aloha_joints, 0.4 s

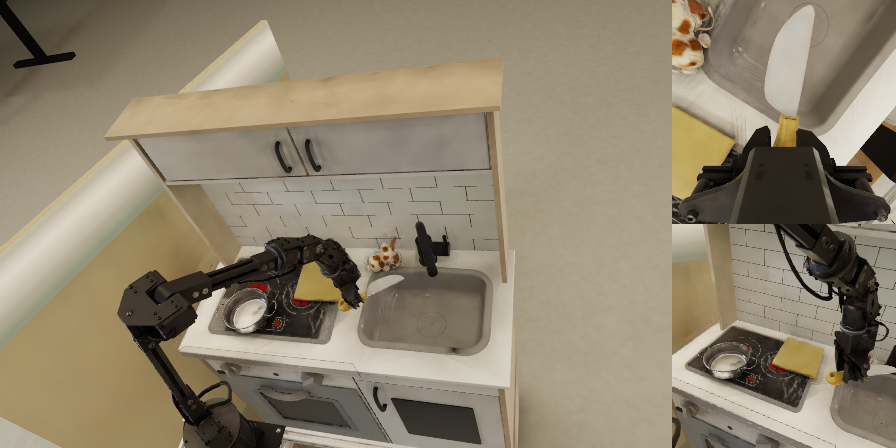R joints -31 9 21 -8 50 29, 273 -179 82, 6 -15 -99, -82 -57 4, 22. Camera -197 -500 851, 59 37 -71, 24 -93 -28
[-0.534, 0.161, 0.366, -0.134, 0.876, 0.506, 0.40]

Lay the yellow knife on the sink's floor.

[-0.660, 0.426, 0.265, -0.167, 0.682, 0.491, 0.00]
